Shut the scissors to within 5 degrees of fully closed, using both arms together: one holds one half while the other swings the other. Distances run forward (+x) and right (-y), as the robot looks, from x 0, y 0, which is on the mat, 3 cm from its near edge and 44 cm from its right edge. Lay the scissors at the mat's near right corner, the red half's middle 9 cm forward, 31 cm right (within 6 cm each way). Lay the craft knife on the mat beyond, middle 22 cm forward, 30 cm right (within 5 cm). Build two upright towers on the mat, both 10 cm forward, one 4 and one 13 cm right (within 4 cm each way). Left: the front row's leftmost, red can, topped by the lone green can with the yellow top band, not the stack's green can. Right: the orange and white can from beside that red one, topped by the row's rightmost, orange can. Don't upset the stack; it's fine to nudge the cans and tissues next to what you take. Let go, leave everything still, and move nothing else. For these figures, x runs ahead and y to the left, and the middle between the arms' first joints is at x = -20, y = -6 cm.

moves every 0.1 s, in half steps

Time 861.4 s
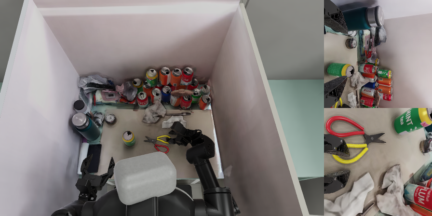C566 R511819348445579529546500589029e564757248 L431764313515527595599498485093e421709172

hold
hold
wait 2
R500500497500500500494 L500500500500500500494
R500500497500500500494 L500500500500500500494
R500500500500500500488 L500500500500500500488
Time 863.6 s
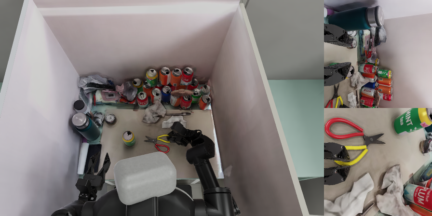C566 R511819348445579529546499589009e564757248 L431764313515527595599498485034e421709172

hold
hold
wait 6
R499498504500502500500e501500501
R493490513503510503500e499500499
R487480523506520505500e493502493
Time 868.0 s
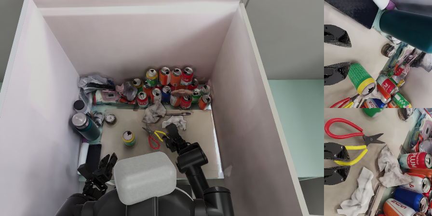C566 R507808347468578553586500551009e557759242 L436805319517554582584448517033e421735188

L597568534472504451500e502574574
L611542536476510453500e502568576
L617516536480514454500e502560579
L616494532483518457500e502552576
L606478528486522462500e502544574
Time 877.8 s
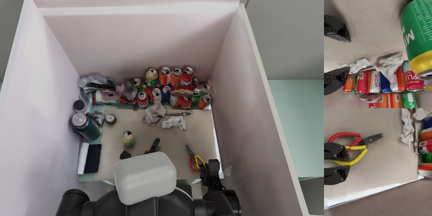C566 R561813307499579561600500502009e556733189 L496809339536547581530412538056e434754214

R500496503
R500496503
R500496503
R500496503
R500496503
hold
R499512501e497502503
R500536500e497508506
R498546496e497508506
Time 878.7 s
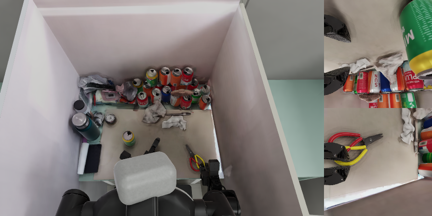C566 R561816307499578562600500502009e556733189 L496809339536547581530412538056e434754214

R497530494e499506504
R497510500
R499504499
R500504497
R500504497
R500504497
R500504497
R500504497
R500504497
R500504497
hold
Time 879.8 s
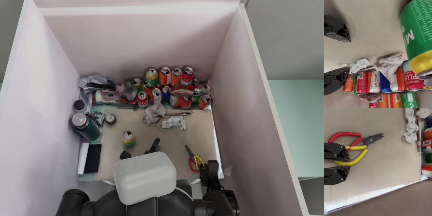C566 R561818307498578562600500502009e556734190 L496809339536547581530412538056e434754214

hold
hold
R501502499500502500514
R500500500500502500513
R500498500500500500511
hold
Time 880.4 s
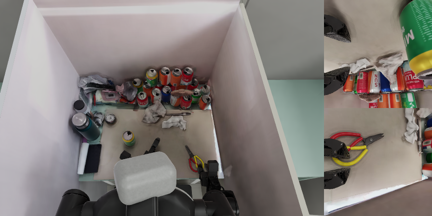C566 R561818307499578562600500502020e555734190 L496809339536547581530412538056e434754214

hold
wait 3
R486460506
R469422512
R444404530
R425414533e508526524
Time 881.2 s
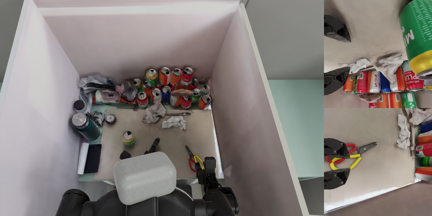C566 R553806308499580560600500501021e554735191 L496809339536547581530412538056e434754214

R412416541e505540541
R413416539
R446444531
R475472521506500503500
hold
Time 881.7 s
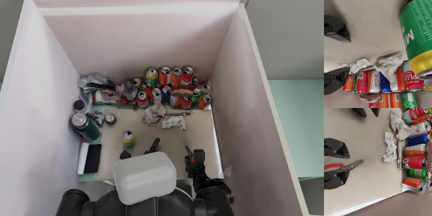C566 R541793314499579562600500502021e552743199 L496809339536547581530412538056e434754214

hold
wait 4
R502500507e501502501
R506500522506500500500e502506510
R514500546511500500500e502512516
R516502565514498500500e502518527
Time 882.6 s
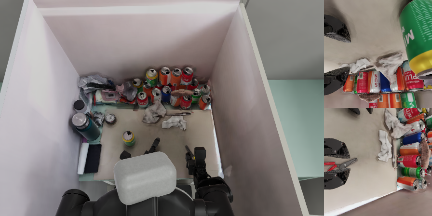C566 R542793321499575566600500502021e552745201 L496809339536547581530412538056e434754214

R520494587521494498500e503526538
R523488604524492495500e503530547
R520484613527488492500e503532555
R515474624529482489500e503534564
R509472621529476484500e503532569
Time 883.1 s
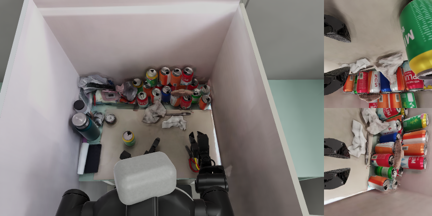C566 R547787349495557582599491512021e552752214 L496809339536547581530412538056e434754214

R498468622528470479500e504530575
R486474614523464475500e504528581
R475478605519458468500e504524586
R467490593513454463500e503520588
R458504579506452459500e503514590
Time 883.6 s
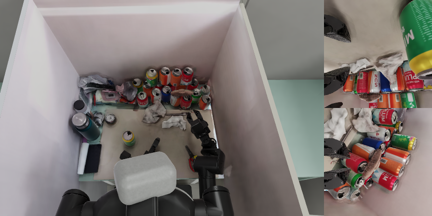C566 R541781375477546586582461543021e552758234 L496809339536547581530412538056e434754214

R459524563499450455500e504510589
R462540549492450454500e503504588
R474556533483454451500e503500585
R488562519477458451500e504496581
R500564508475460454500e504492575
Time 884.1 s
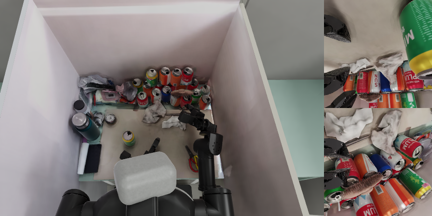C566 R534793383468568566534444575021e553759254 L496809339536547581530412538056e434754214

R514562500473464456500e502490568
R527556492473472458500e502488559
R532546489476478464500e503488549
R531536488478482471500e504490539
R527526489482488478500e502490530
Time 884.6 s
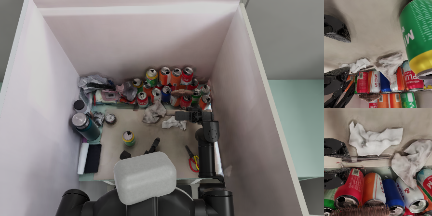C566 R540805380481588543499456590021e553756267 L496809339536547581530412538056e434754214

R517514494490494488500e502494518
R507508496496496496500e502498507
R506506497
R506504497
R504502498
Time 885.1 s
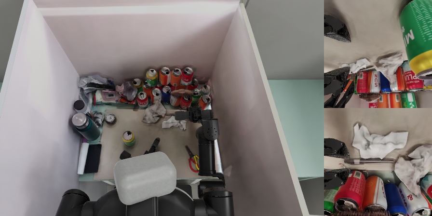C566 R541806380483590540495459591021e553756269 L496809339536547581530412538056e434754214

R504502498
R503504497
R504504496
R504504496
R503504497
R503504497
R503504497
R504504496
R504504496
R503504497
R497526506e499498507
R486570520499502499500e496494519
R482582522e498492523
R489548506e499496513
R500512500
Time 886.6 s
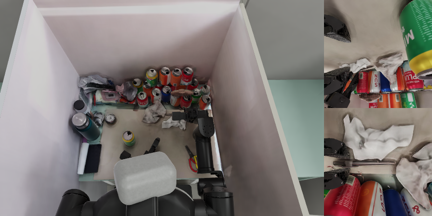C566 R538817383484590540495459591021e552755272 L496809339536547581530412538056e434754214

hold
hold
hold
hold
hold
hold
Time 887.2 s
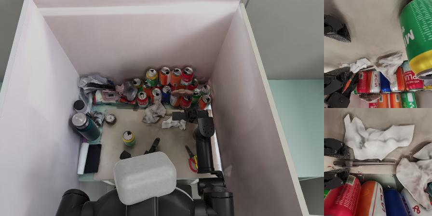C566 R539818383484590540495459591021e553755272 L496809339536547581530412538056e434754214

R501504501500500500495
R500508503500500500495
R499506501500500500489
R500506497497500500490e516498501
R498504496497500500492e516498501
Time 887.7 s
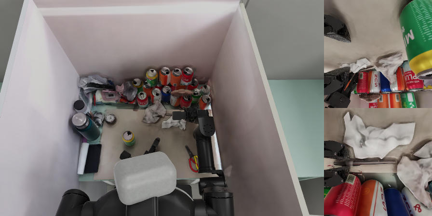C566 R539818384484590540496459591014e554754272 L496809339536547581530412538056e434754214

R498504496499500499493
R497504497500500500495
R497504497500500500495
R505464477500500500504
R512422459
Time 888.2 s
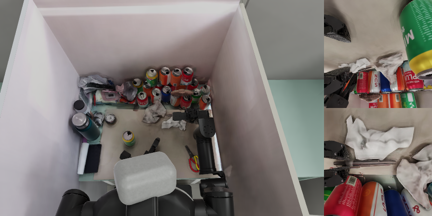C566 R540814381484591539496460592014e555755271 L496809339536547581530412538056e434754214

R509436479
R503476497e521498495
Re518496501
hold
R493496502
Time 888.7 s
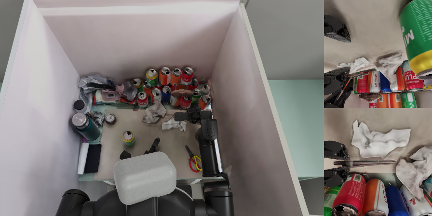C566 R541809379484590540496459591014e558755268 L496809339536547581530412538056e434754214

R496496502
R497496500
hold
hold
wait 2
R502504489499502501500e498504490
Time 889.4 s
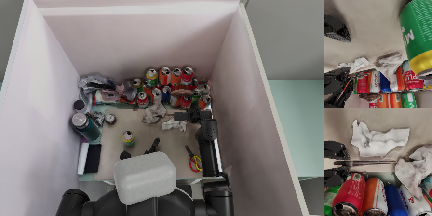C566 R541808379484590540496459591014e558756265 L496809339536547581530412538056e434754214

R513510454500508503500e494514453
R533516413500516503500e489522407
R550520380497522503500e485520376
R565512369497524500500e485512367
R567504382497522497500e487500380
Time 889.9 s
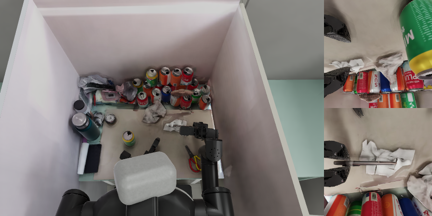C566 R551810356489590542510459590014e556759245 L496809339536547581530412538056e434754214

R550502415497516497500e490496417
R523502461499508499500e495496462
R505500489
hold
hold
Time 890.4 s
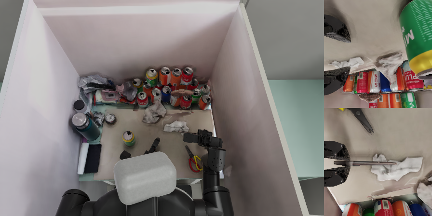C566 R555810348492590542515459590013e555758235 L496809339536547581530412538056e434754214

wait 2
R501516501e500500500
R501544501e499500499
R500556497e500500497
R497536494e500500497
R496514496
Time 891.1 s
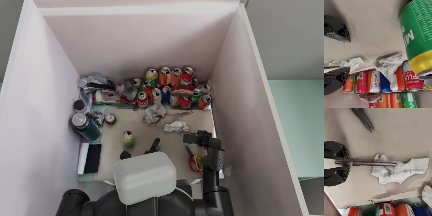C566 R556816349493590543515458589012e555758235 L496809339536547581530412538056e434754214

R496512493
R496512493
R497512492
R497512492
R496512493
R496512493
R497512492
R497512492
R497512492
R497512492
R497512492
R497510494
R497510494497500500514
R497512492497500500513
R497508494497500500510
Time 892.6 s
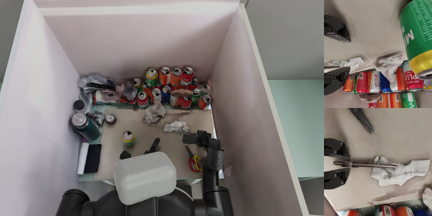C566 R556817349493590543515459590021e554758235 L496809339536547581530412538056e434754214

hold
hold
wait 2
R499468504500500500509
R499436510500498500509
R500416541504498498540e539498540
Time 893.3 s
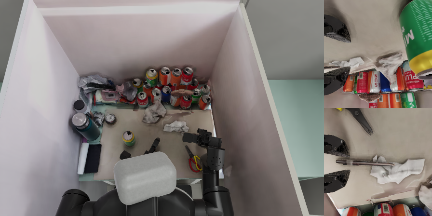C566 R555811349492591540515461591034e555758237 L496809339536547581530412538056e434754214

R502420562504500498540e551496562
R500448547504498498533
R498476523504498498516
R500496503500500500506
R500496503
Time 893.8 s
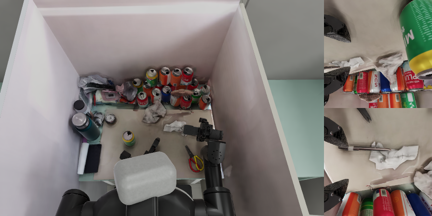C566 R555803355493591541515460591072e561758244 L496809339536547581530412538056e434754214

R502494504
R502494504
R503496503
R503496503
R502496504
R502496504
R503496503
R503494503
R502494504
R499494507504500501500e501500499
R492492514509500505500e500500497
R481490526513502512500e500500497
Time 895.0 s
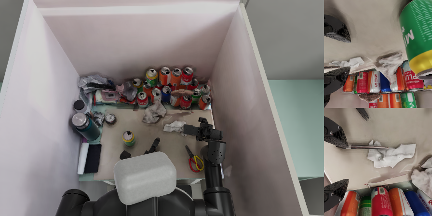C566 R553803357490589544516458589072e561758244 L496809339536547581530412538056e434754214

R470486538517502516500e497500500
R462482546520504522500e497500500
R456474552525508529500e496500499
R455466559529510533500e494502497
R459462561531514534500e493502499
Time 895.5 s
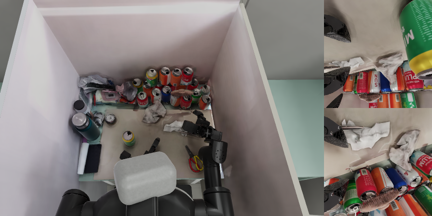C566 R542797370473573563534446577072e560758244 L496809339536547581530412538056e434754214

R471458560528520537500e493502499
R478454559528524540500e493502499
R489452558527528542500e493502499
R503456552524532542500e493502499
R520464546521536542500e491502497
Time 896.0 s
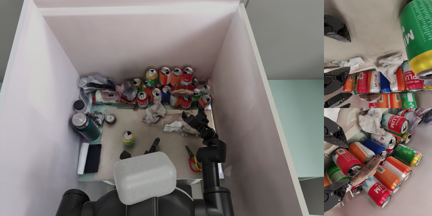C566 R539785385470543585570450550072e558759243 L496809339536547581530412538056e434754214

R532472539517540541500e491502497
R545486531512542539500e491502497
R550496523510542537500e491502497
R554510513505542535500e493500496
R555520503500542533500e494500497
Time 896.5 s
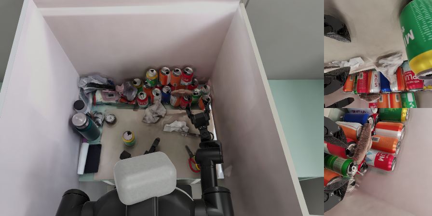C566 R551784391493528596596476514072e556759243 L496809339536547581530412538056e434754214

R554528496497540530500e494500497
R546532492495534526500e493500499
R539538488494530521500e494500500
R536534485492528517500e496500499
R528530485492522514500e497500500
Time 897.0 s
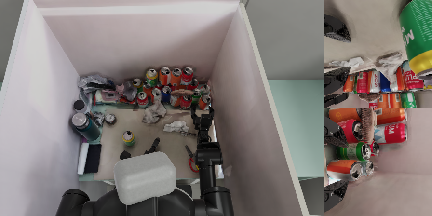C566 R561793388514535593599496487072e554759242 L496809339536547581530412538056e434754214

R518520490495516511500e497500500
R511512494497510506500e497500500
R507502498e500500500
R503496500
R504494501
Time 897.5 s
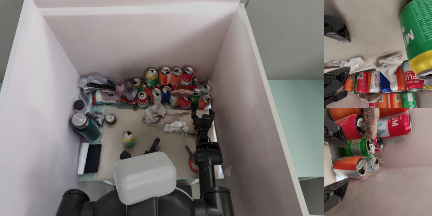C566 R563796387517538591598500481072e554759242 L496809339536547581530412538056e434754214

R504494501
R504494501
R504494501
R504494501
R504494501
R501494501
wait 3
L503496506504502501500e499502504
L506480522512510508500e496506516
L514462543522520518500e494512530
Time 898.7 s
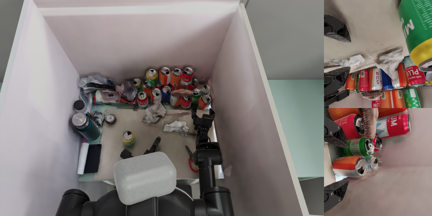C566 R563795387518537591598500481072e554759242 L498807342538544581535412532056e433755216

L516444565532526527500e491518547
L516436576539532537500e489520561
L514438582540534546500e488520571
L503448588538534553500e488518580
L489456591539532558500e487514587
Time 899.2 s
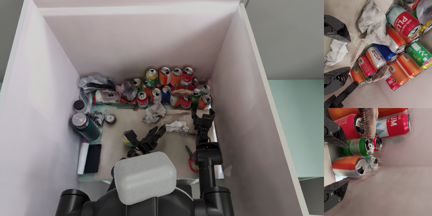C566 R563795387518537591598500481072e554759242 L501794360547535581571430489056e431759232

L465466596533526561500e486510588
L443476598526520563500e486504588
L421476601522512562500e487500587
L407472596517506557500e488496580
L402470586511500552500e489492570
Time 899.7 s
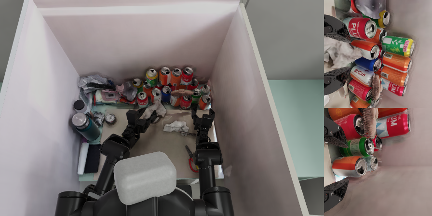C566 R563795387518537591598500481072e554759242 L483790383537544582593481468056e428760251

L409470573508496541500e490490560
L427472555506496528500e491492544
L453482533503496517500e495494526
L481492512502498507500e499498513
L497498503
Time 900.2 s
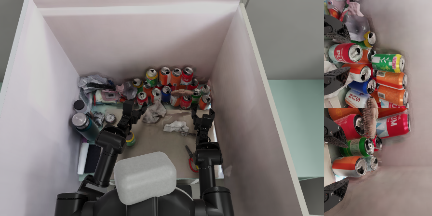C566 R563795387518537591598500481072e554759242 L470785393526546585596500471056e426759260

hold
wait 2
R499498501501498499500e501500499
R493492504501494496500e501500499
R485484508504488493500e501500499
R476474511507482487500e500500497
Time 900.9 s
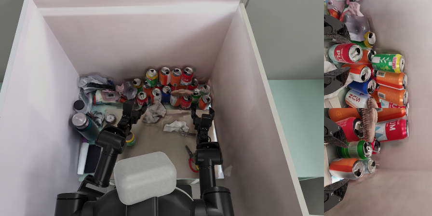C566 R561793389514534593599496487072e554759242 L470785393526546585596500471056e426759260

R471468511508476483500e500500497
R462468508507470481500e500500497
R456470506505468477500e500500497
R455472501503466473500e500500497
R447480494501462470500e498500496
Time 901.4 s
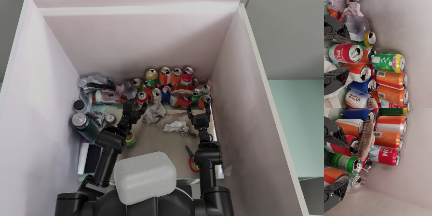C566 R550785390493530595596475515072e554759241 L470785393526546585596500470056e426759260

R446490485498458468500e498500496
R448504476493458463500e498500496
R457518467488460461500e498500496
R463528457483462462500e498500496
R476536450479464461500e497500494
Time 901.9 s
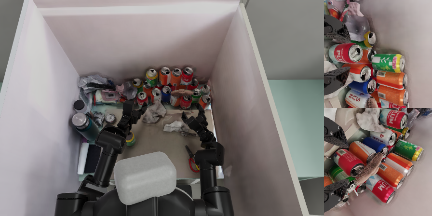C566 R539789382471546584569449551072e554759241 L470785392526546585596500470056e426759260

R490546444475468460500e498500496
R502548439472472460500e498500496
R516550433471476461500e500500494
R526546431469480463500e500500494
R538544431469484466500e498500496
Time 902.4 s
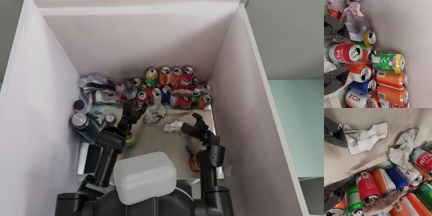C566 R543802365477576561535448578072e554759240 L470785392526546585596500470056e426759260

R542534435471488470500e498500496
R542528438471494473500e497500497
R537520447475496477500e499500499
R528514455481496482500e499500499
R523510467485498486500e499500499
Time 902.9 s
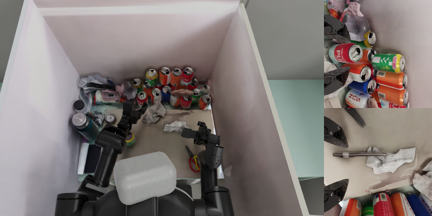C566 R553807351492591542521460589072e554759239 L470785392526546585596500470056e426759260

R515506478491500492500e499500499
R503502491e499500499
R498502496
R497502497
R497502497
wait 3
R499502499499500501494
R499502499499500501494
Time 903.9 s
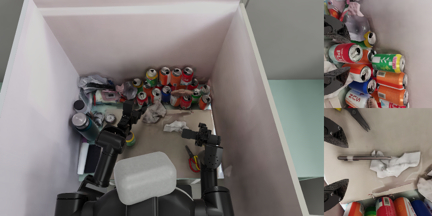C566 R554808349494592539520462591070e554759239 L470785392526546585596500470056e426759260

R500500500500500500488
R500500500500500500488
R500500500500500500488
R500500500500500500488
R500500500500500500488
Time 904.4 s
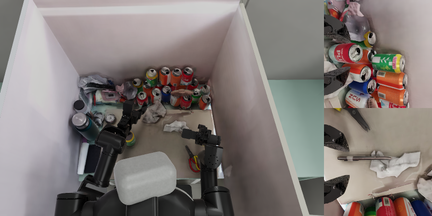C566 R554808349494592539520462591052e554759239 L470785392526546585596500470056e426759260

R500500500500500500488
R500500500500500500488
R500500500500500500488
R501500501500500500488
R500500500500500500488
